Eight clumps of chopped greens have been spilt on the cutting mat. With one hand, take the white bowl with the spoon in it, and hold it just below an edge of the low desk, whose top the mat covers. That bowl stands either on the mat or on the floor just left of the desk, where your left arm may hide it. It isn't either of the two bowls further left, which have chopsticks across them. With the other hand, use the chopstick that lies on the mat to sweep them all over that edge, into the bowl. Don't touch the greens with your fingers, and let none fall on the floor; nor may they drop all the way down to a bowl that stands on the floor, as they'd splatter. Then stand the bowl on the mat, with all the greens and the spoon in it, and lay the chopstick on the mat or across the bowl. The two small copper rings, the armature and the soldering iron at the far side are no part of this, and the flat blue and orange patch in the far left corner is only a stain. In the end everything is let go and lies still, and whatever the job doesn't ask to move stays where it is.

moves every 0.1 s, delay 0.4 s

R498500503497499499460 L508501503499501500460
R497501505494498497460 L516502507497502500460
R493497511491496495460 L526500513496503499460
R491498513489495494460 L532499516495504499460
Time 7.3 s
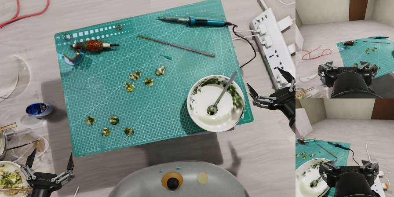C586 R587756286462557573590503544104e613703141 L436753231509555583599500489104e452678088

R493495512494496496460 L524498512497503500472
R493497510493496496473e577458545 L524498512498503500484
R493501509489496494489e612421574 L529502513495503500500
R498506507487494491500e597415584 L530499515496504499500
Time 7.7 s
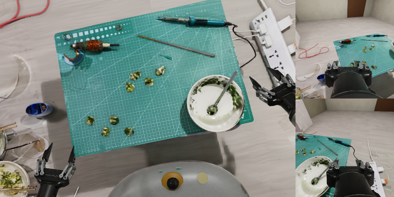C586 R586758288463567565589504546056e619702148 L443755233512560579599498487057e451680090

R500511503485494490500e567418589 L531497516497504499500
R503508507486495490500e538428585 L532501515495504500500
R500502510490496492500 L532499516495504499500e486514522
R498500512490495493500 L532498516496504499500e485514524
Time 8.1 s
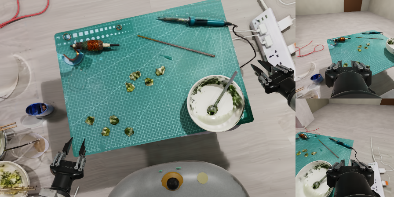C586 R583754294462572559587505549023e638693163 L452756237514565575599497483035e450684094

R496500512489495493500e495449567 L533500516495505500500
R502499515490496492500e489446565 L533500515496504499500
R502498516489496492500e480442567 L530500514496505501500
R503497519489495491500e469439570 L534502513494505500500e438488563
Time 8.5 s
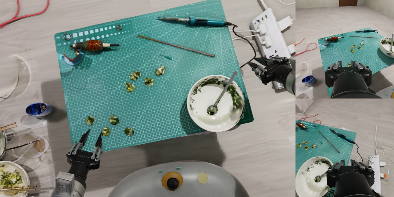C586 R581757296468585541584506554023e657665195 L465756242519570569598494479035e447690101

R503496520489495491500e462441566 L530502514495505501500e453492563
R503498522491493491500e456448560 L530502515496505501500
R502500523493492491500e453462550 L533502515495505500500
R499504516494492493500 L529501515495505500500e484498559
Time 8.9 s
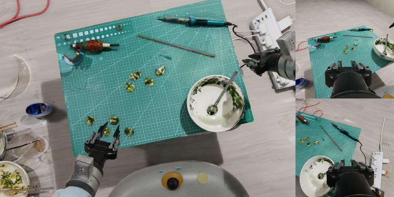C586 R576758298471593523580511558023e652646220 L479757248524575561596490475035e426691120

R494509511497490496500 L527502516496505501500e489497559
R491514507500488498500e469493521 L529503517496504501500
R489515504500489499500e469493519 L529502516496504500500
R491514502502489499500 L529503516496504500500e505499551
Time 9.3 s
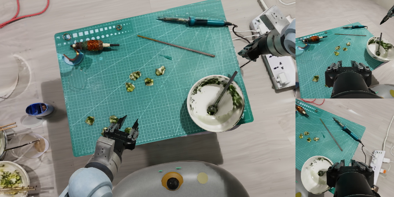C586 R573759304479597507575512566023e636630242 L493758253528580553594487470035e414690144

R489514503504488501500 L529505517495503501500e508497553
R488516497503489502500 L529504516496503501500
R488517496504489502500e484502508 L528504517497503500500
R487517497504488502500e483502509 L528507514496503500500e515497541
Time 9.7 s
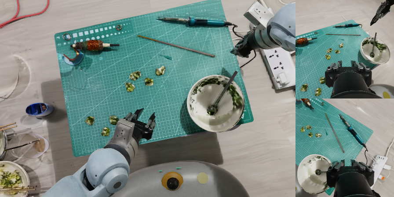C586 R569764306480598503563511577023e624627251 L505759258531583546593484465035e414690165

R489515497503488501500 L524506514496502501500e514495539
R491513499503490501500 L519505514498502501500
R493513497503492501500 L516505511498502500500
R493510498502494501500 L513506507e507492523
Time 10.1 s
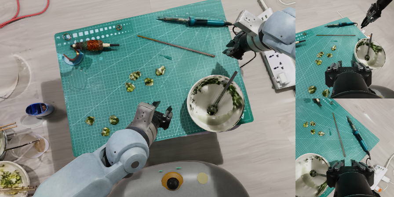C586 R563770306476597505548507587023e619629254 L518761263533586538591481462035e419690182

R494509498501495501500 L511504507499501500500e504488524
R495507499501495501500 L508503506
R497506498501496500500 L507502505499500501500
R498505498 L506502503e502488519
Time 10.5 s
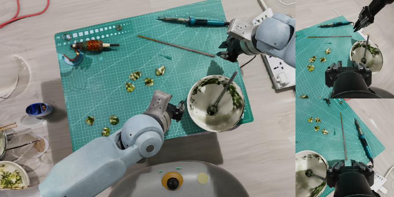C586 R559774306473596507536503593023e615631256 L527763267534588534590480461035e425690193

R497505499501498500500 L506501505499501500500e500482522
R497505499501497501500 L503502506
R497505499501497501500 L505502505
R499504498 L504502502e501486515
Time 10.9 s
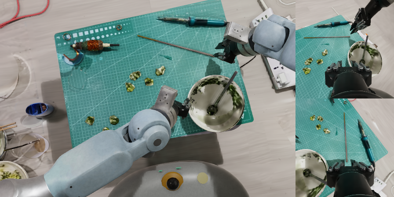C586 R557776306472596507530502595023e613633256 L531765268535588532590479461035e427687200

R500502498 L502500501e499485514
L497499503
hold
hold
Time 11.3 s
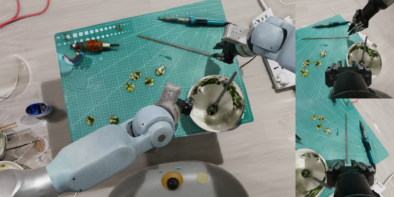C586 R555778306471595507527501596023e612634256 L533765270535588531589479460035e427683205

hold
R500508499 L502508503
R499514499 L505515504
R500514500 L508518503e510495514
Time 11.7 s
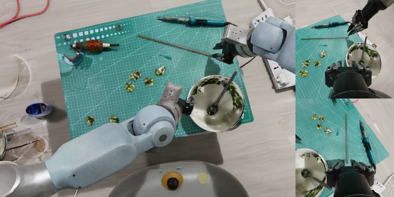C586 R555778306471595507527501596023e612634256 L533765270535588531589479460035e427680209

R500510502 L507517502e509491516
R499507503 L504513505
R499505502 L503511504
R498503502 L503508502
R499504502 L503508500e505492511
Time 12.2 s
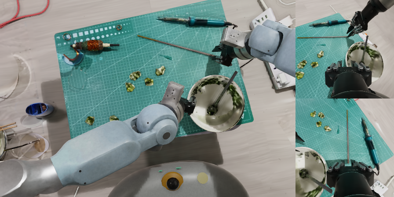C586 R556783305471596507526501596023e611637257 L535770271535588531589479460035e430680211

R498505502 L504508500e505490513
R499505502 L502506503
R498505502 L502506502
R498504502 L503506501
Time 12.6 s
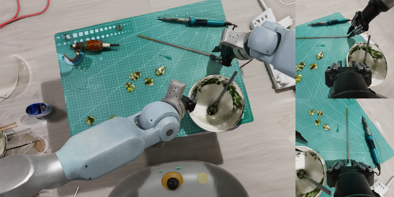C586 R556785305471596507526501596023e610639257 L537774273535588531589479460035e432679214

R498502501 L503504500e504496505
R498500501 L502502499e502496505
R498499501
R498499501
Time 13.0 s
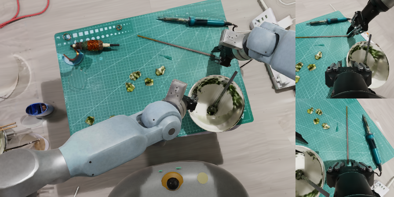C586 R556787305471596507526501596023e609641257 L537777274534588531589479460035e434676217

hold
hold
hold
hold
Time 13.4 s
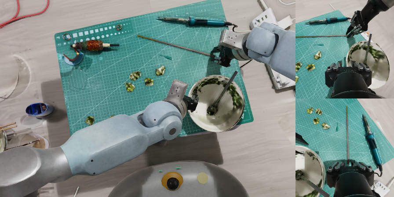C586 R556788305471596507527501596023e609642257 L538777273535589531589479460035e434676218

hold
R500500501500500500478 L500500500499501500466
R500500501500500500478 L500500500499501500466
R500500500500500500488 L499500500500500500478
L500500498500500500495
hold
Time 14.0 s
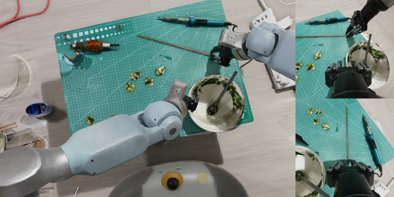C586 R555788306471595507527501596018e609642257 L538777273535589531589479460029e435676218

hold
hold
hold
hold
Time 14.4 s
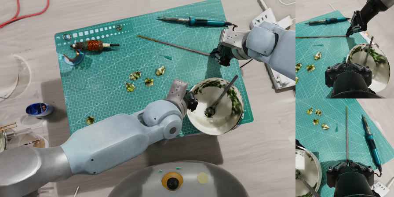C586 R555787306471595507527501596006e608642257 L538777274535589531589479459005e435675218

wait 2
R500495500 L498491497
R500489500 L495482493
R501485502 L487476493501499499496
R502486502500501499496 L480474494502497499496
R503491501 L483482497501497499496
R502492500 L483488497501497498496
R503492500500502500496 L475491497501496499496e478488488
